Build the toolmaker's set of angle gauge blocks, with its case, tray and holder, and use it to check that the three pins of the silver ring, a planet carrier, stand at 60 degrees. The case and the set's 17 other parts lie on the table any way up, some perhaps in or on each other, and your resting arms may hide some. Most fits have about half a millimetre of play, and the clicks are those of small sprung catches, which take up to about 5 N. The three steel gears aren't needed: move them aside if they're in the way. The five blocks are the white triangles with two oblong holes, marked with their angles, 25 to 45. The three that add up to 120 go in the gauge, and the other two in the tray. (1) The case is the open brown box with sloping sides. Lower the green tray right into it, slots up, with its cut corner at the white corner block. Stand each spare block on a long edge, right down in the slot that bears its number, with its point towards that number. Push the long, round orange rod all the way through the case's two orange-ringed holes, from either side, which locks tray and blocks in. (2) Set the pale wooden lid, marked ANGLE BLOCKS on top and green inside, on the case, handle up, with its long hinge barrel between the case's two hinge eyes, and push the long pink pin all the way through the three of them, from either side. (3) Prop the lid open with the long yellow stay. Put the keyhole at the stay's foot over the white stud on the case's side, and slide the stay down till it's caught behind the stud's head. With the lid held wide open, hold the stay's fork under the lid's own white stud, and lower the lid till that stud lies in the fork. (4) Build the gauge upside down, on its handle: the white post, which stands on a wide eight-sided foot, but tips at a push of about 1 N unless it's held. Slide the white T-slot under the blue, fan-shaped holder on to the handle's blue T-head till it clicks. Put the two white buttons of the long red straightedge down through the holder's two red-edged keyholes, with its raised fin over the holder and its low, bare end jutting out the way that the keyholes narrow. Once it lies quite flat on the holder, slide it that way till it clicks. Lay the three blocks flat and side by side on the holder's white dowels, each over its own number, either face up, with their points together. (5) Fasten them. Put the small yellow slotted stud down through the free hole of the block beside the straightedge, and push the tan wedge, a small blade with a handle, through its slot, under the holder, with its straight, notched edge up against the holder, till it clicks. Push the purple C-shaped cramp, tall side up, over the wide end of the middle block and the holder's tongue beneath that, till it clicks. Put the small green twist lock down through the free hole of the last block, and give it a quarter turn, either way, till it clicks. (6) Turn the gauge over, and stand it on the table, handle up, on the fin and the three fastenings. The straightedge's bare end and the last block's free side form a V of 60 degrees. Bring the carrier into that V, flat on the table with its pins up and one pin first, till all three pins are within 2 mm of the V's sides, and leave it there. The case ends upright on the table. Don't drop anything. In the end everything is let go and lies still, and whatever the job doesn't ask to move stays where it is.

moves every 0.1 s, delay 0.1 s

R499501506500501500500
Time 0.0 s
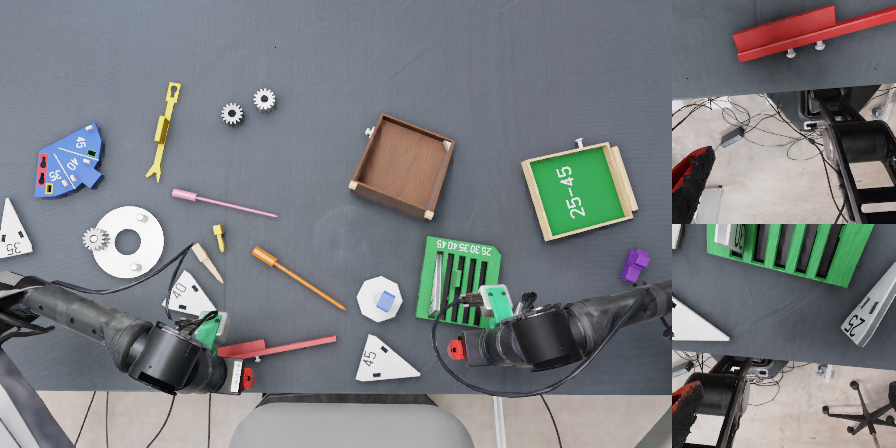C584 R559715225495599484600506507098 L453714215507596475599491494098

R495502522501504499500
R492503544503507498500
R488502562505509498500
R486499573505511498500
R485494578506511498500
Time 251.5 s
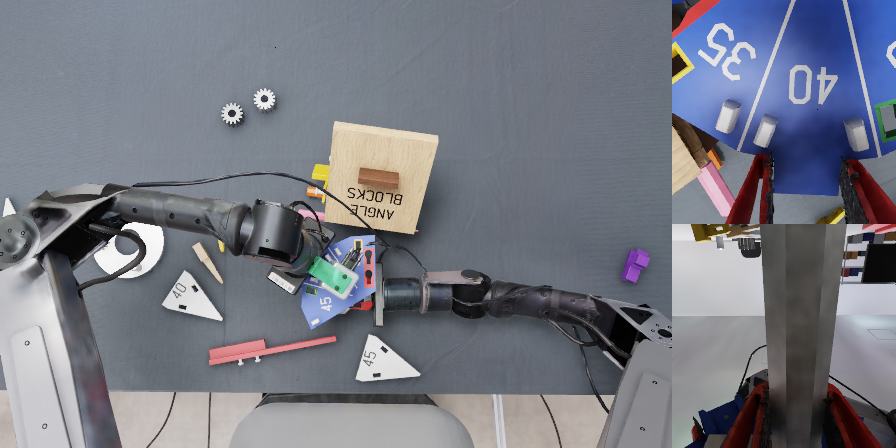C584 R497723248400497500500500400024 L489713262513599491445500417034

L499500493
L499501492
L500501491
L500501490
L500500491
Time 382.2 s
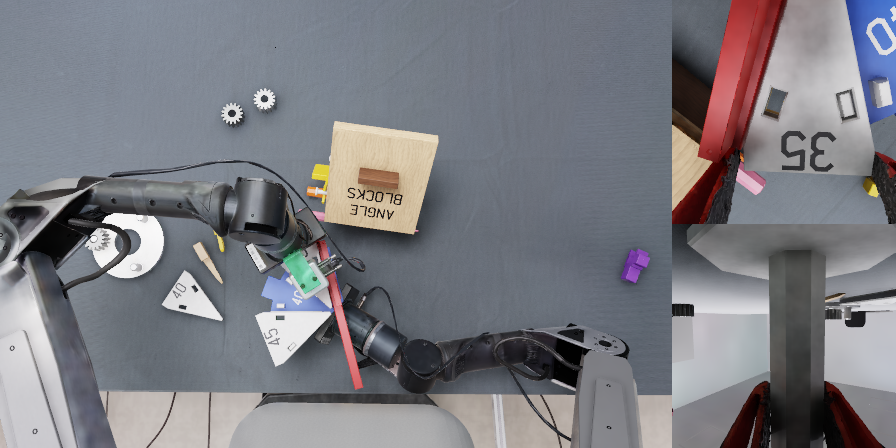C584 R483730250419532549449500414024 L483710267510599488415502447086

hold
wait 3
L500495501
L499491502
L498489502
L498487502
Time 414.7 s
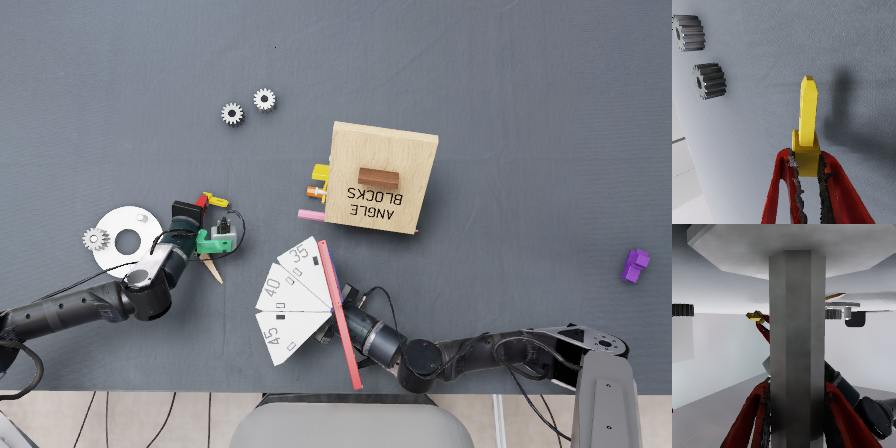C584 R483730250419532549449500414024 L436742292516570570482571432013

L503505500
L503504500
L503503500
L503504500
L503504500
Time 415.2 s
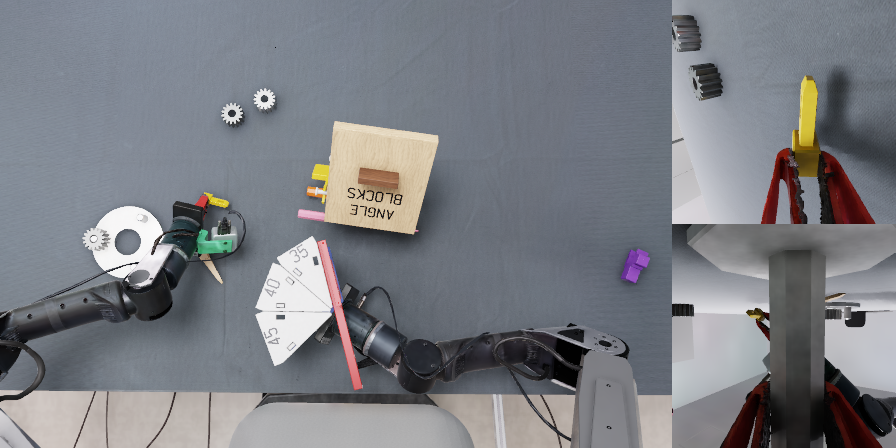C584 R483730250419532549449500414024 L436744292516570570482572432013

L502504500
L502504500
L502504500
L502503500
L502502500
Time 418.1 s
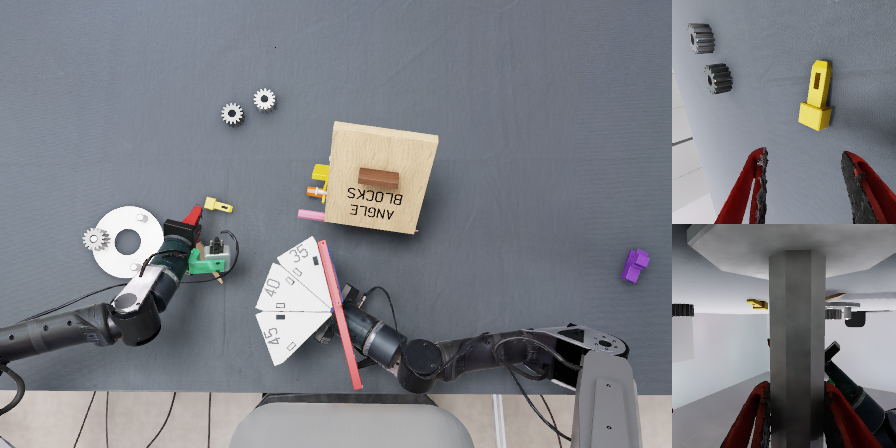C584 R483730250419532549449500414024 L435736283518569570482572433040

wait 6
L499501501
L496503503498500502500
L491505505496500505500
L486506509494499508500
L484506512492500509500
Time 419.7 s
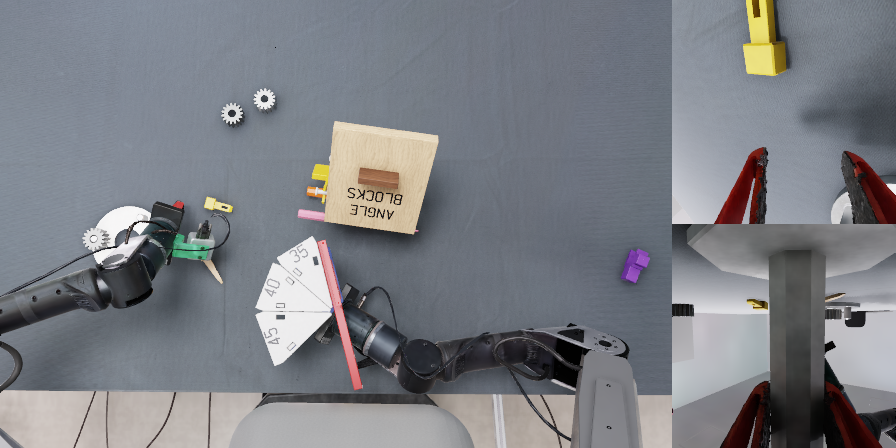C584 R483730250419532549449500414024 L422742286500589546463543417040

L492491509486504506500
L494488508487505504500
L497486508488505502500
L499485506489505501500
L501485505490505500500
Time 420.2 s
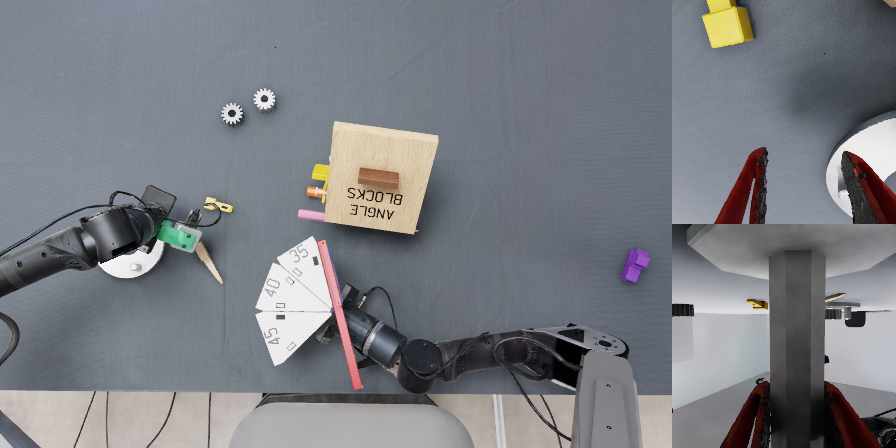C584 R483730250419532549449500414024 L418738286496598522453517414040

L503486504492504499500
L503489504495503499500
L503492504498502500500
L502496504
L502499503
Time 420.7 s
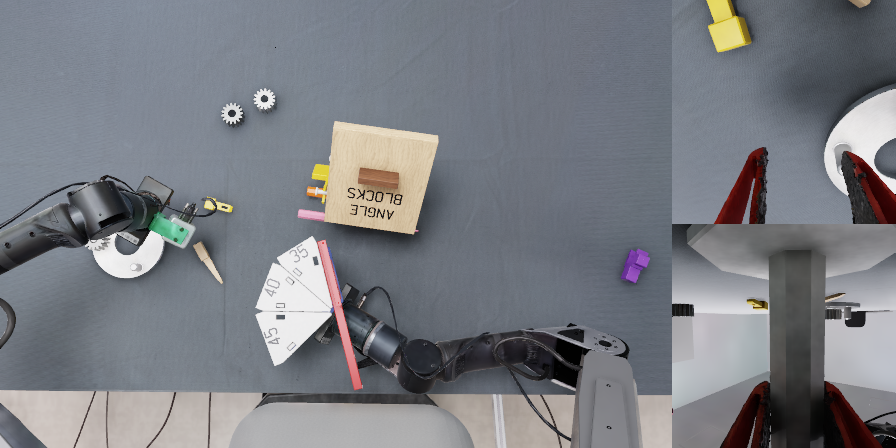C584 R483730250419532549449500414024 L418734286498599513449510415040

L502500502
L501500502
L502500502
L501500502
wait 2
L500501500499500499500
L498505497495500499500
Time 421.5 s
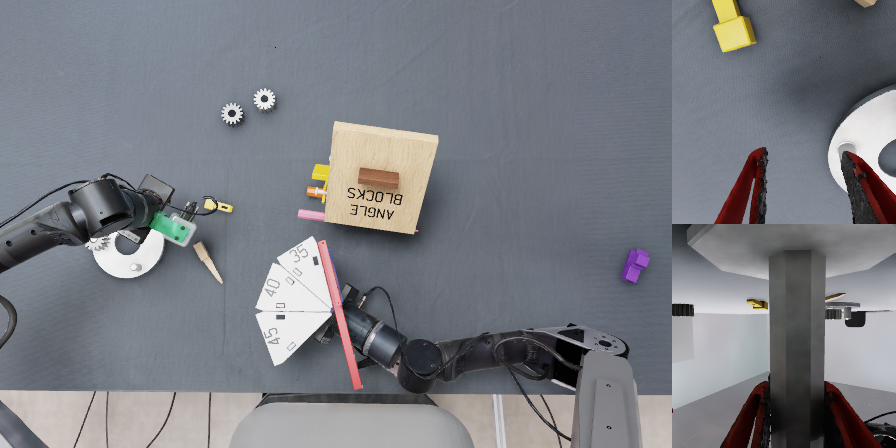C584 R483730250419532549449500414024 L419734287498599513448510415040

L496510494491499498500
L497514492487499496500
L497517490484498494500
L499518489483497492500
L502518488481496489500
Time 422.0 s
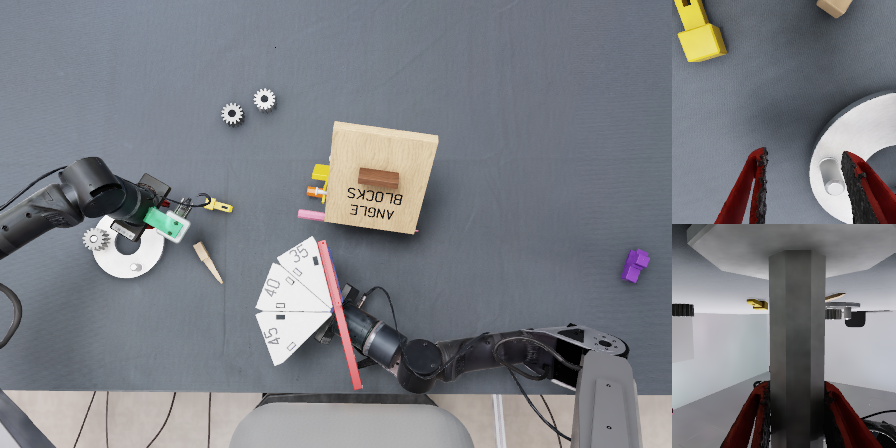C584 R483730250419532549449500414024 L417739283506599490450495414040

L506515489481495486500
L510511493483494483500
L513507497485493481500
L514504503488491480500
L515501509492490479500
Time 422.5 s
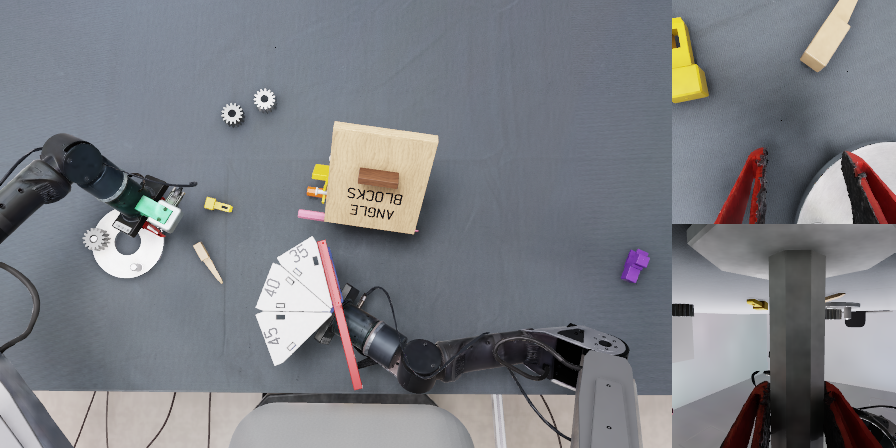C584 R483730250419532549449500414024 L421743281539586466455485412040

L514499513495489480500
L512497517497489481500
L510496519500489483500
L508495520501490485500
L504496517502491488500
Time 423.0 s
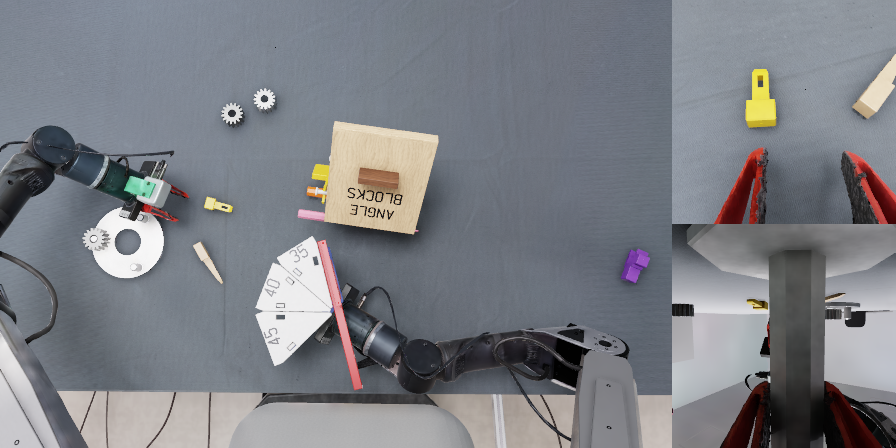C584 R483730250419532549449500414024 L427739290570566474468496405040

L503498514502493492500
L502500507501496495500
L501501502
hold
hold
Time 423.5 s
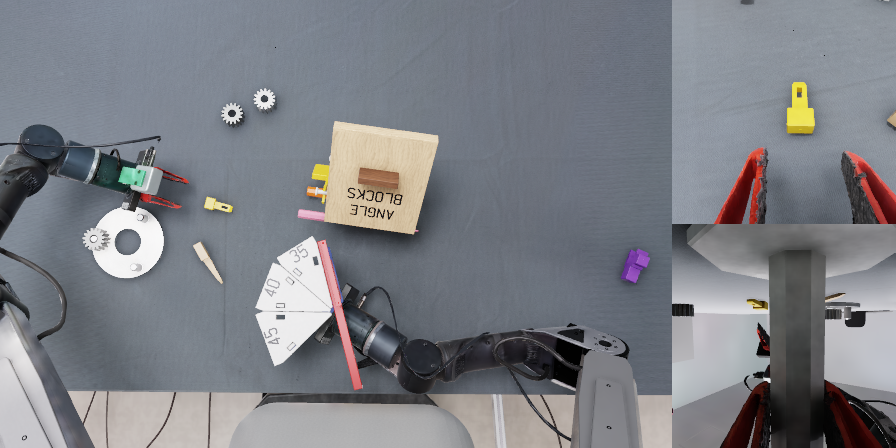C584 R483730250419532549449500414024 L427738294577561480474500403040

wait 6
L503504500
L506506499
L508508498
L507507498
L507507498
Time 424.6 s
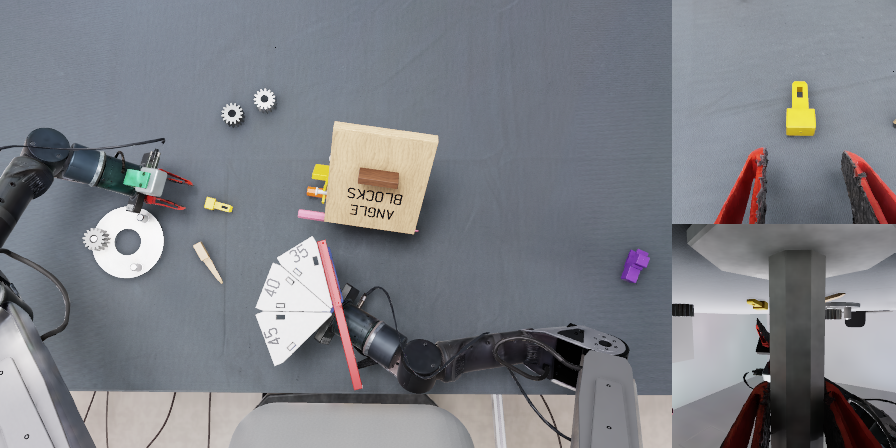C584 R483730250419532549449500414024 L429741293577560480475500403040

L507506498
L507505498
L506504499
L505504499
L505504499
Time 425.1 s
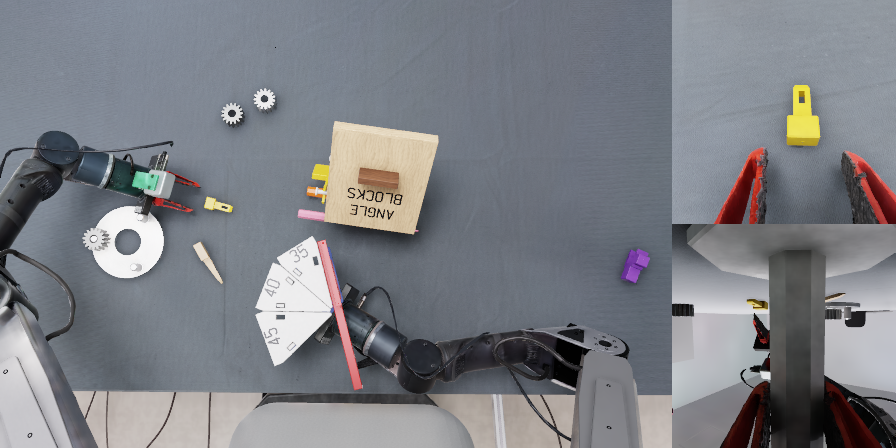C584 R483730250419532549449500414024 L432743293577560480475500403040

L504504499
L503503499
L503502499
L503502499
L504502499
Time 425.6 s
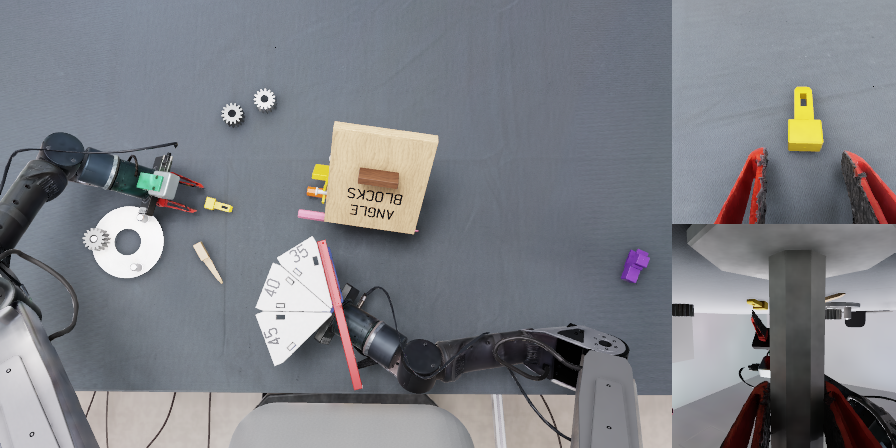C584 R483730250419532549449500414024 L433744293577560480475500403040

L503503498
L503503498
L503502498
L502501499
L502502499
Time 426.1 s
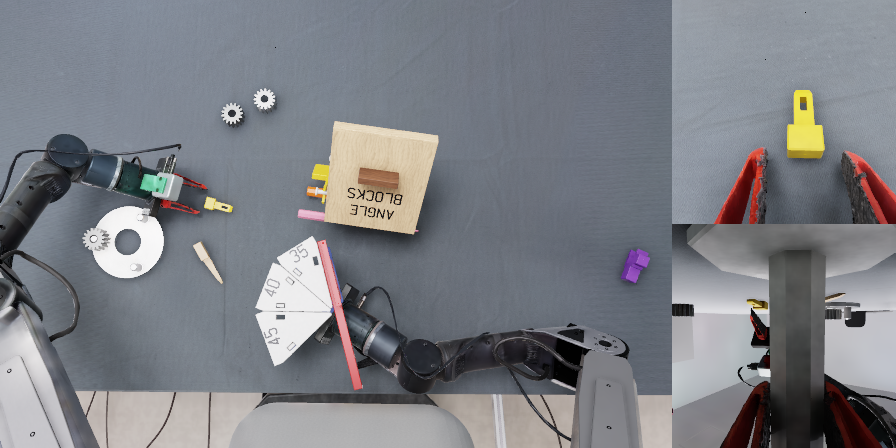C584 R483730250419532549449500414024 L434745292577560480474501403040

L502502499
L502502499
L503502499
L503502499
L503502499
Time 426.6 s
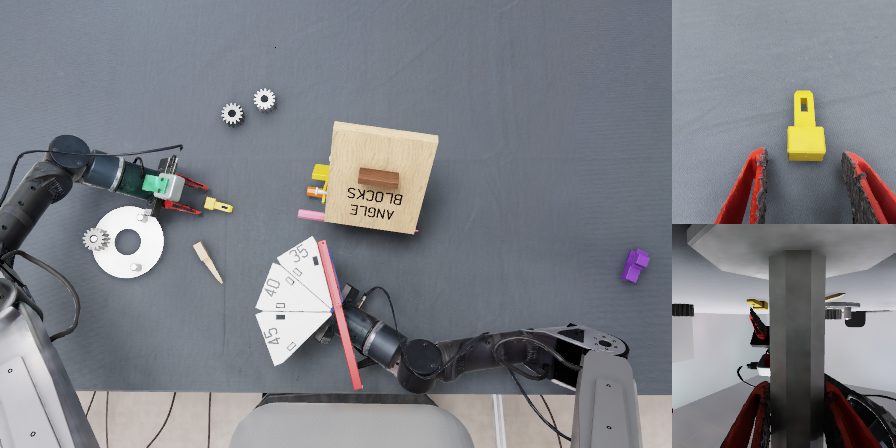C584 R483730250419532549449500414024 L435746292577560480474501403040

L503502499
L502502499
L501502499
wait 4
L501501499
L503503499
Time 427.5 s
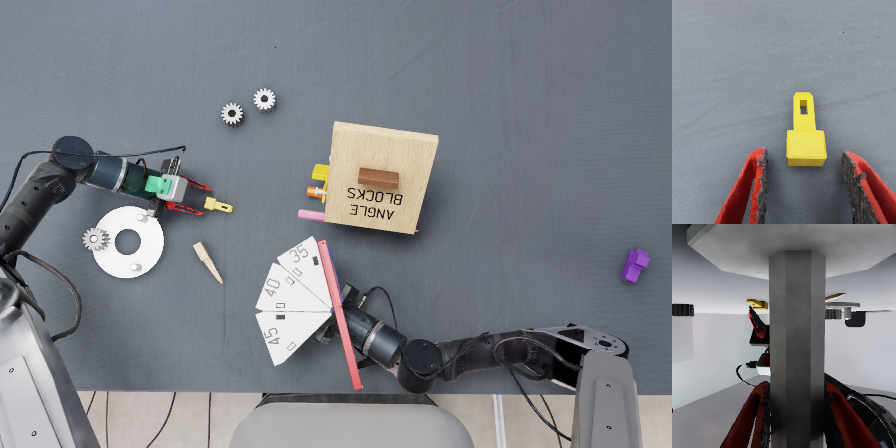C584 R483730250419532549449500414024 L436747292577560480474501403040

L503503499
L503504499
L503503499
L504503499
L503503499
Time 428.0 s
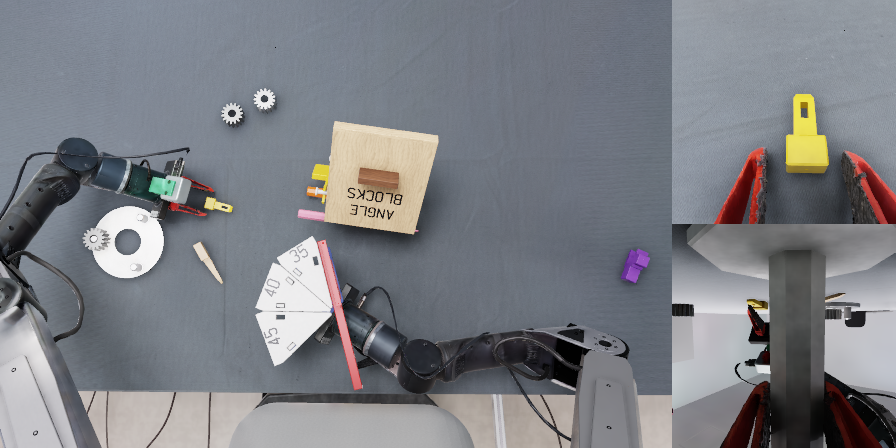C584 R483730250419532549449500414024 L437748292577560480474500403040

L503503499
L503502499500499500460
L502500500500499500460
L500500499500500500476
L498500500500500500480
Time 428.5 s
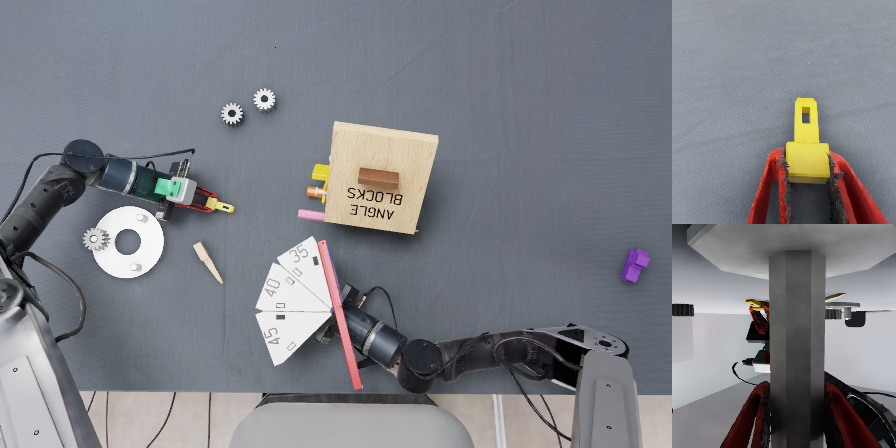C584 R483730250419532549449500414024 L439749291577560480474500403021

L498500500500500500480
L499500500500500500480
L498497501
L497493502
L498488502
L497485500
L498482501
L497482502
L497483502
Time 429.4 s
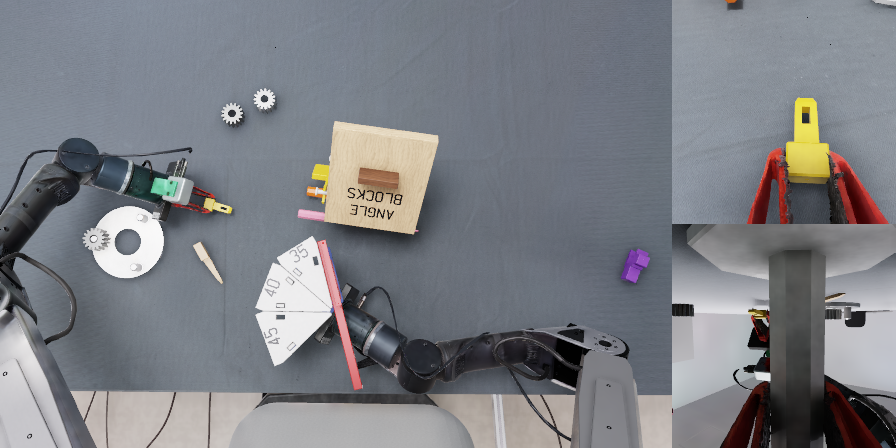C584 R483730250419532549449500414024 L439743290577559479474499403021

L497483502
L497489502
L497495502
L499498501
hold
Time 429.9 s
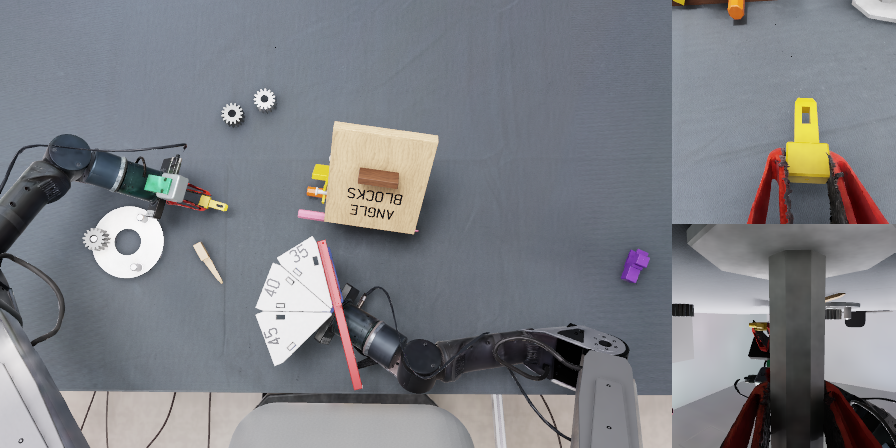C584 R483730250419532549449500414024 L438739291577560479474500403021

L499498501
L499499501
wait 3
L502498500502501500490
L507493500506506500490
L514486499511513500490
L522478499517520500490
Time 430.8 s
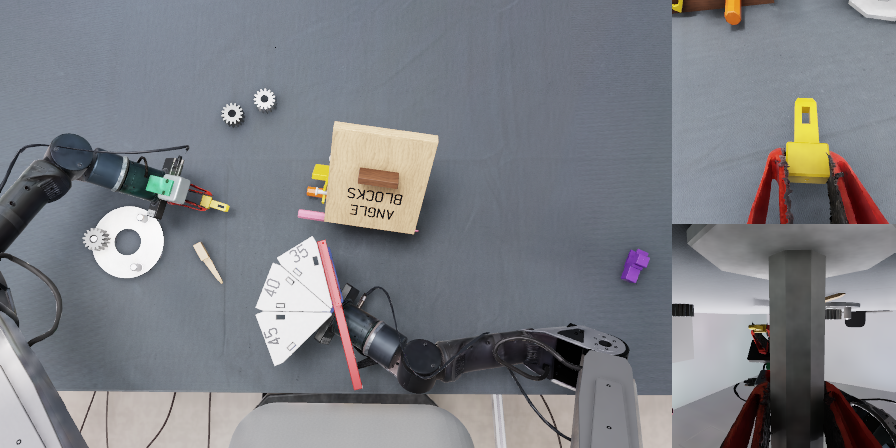C584 R483730250419532549449500414024 L440737290575562477466507406021

L528471498523526500490
L531465497527531499490
L532461495531535499490
L532458492534537499490
L533456489536539499490
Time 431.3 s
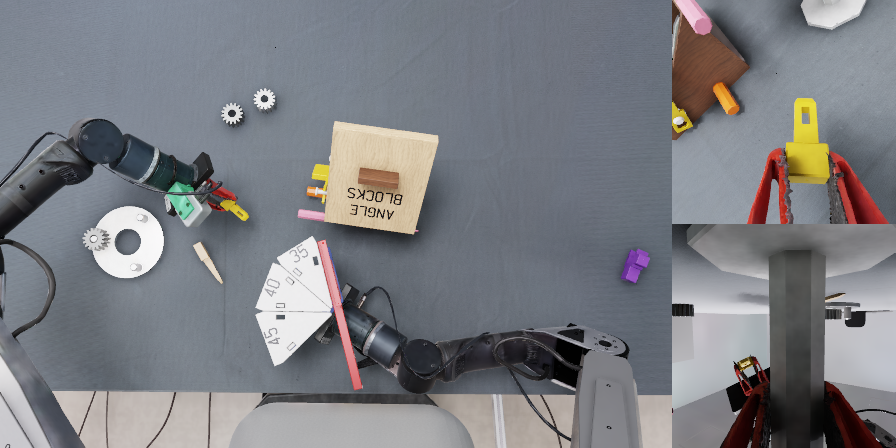C584 R483730250419532549449500414024 L455722287561574472424545452021

L530455487538541499490
L529455485538542499490
L527456483538541500490
L525458481537539500490
L523461479534537500490
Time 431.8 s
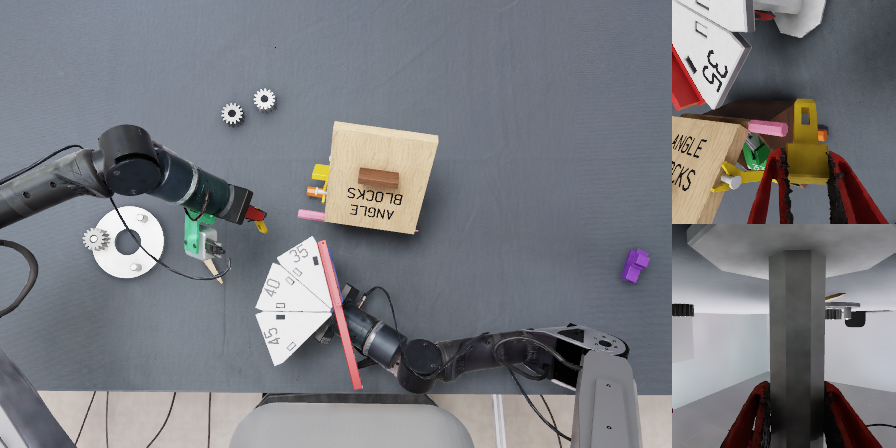C584 R483730250419532549449500414024 L470701279547588489425546547021

L519465479530534500490
L516471479527529500490
L512477482522523500490
L508483485516518501490
L504490492510511501490
